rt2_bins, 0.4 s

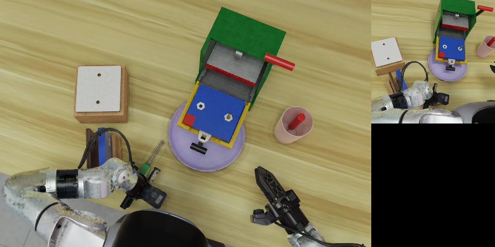R 226 -131 183, 63 77 0, 0 0 -100, 28. L 117 77 18, -9 -45 -89, 98 -20 0, 6. Camera 73 -18 978, 25 8 -97, 31 -95 0

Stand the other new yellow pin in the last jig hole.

0 128 128 128 128 128 128 165 129 128 137 127 128 128 255
